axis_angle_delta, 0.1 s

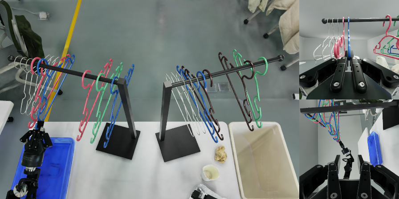R 233 -183 344, 50 87 -5, -9 0 -100, 39. L 477 427 428, 89 -18 41, -19 -98 0, 6. Camera 159 -25 1223, 48 2 -88, 2 -100 -1

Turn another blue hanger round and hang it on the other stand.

right position: 0.0 0.0 0.0; rotation: 0.86 -0.04 -0.51 0.1; gripper: 4.0
left position: -0.4 0.0 0.7; rotation: 0.27 0.96 -0.02 1.6; gripper: 0.0
